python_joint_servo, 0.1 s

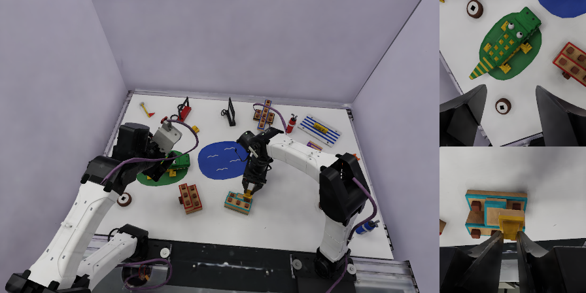R joints 40 111 85 -65 -4 52, 229 -55 84, -7 4 -100, -24 -97 -2, 16. L joints -15 51 58 -52 0 25, 235 263 232, 68 -16 -72, -50 -81 -30, 66. Camera -135 50 882, 56 2 -83, 7 -100 3
right.servo_j([0.699, 1.945, 1.480, -1.131, -0.074, 0.914])
right.gripper.move(0.016)
left.servo_j([-0.264, 0.884, 1.006, -0.909, -0.006, 0.432])
left.gripper.move(0.066)

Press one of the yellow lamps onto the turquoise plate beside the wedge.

right.servo_j([0.706, 1.925, 1.467, -1.158, -0.072, 0.920])
right.gripper.move(0.000)
left.gripper.move(0.068)
